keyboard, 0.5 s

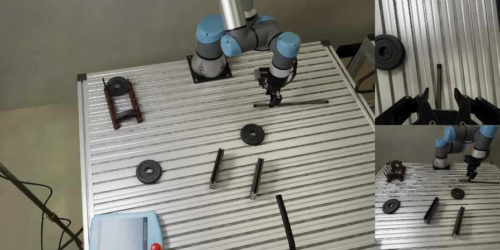R 330 1091 832, 0 100 0, -5 0 100, 60. Camera 1126, 0 84 55, 100 0 0

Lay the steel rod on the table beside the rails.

> d24 f4 s4
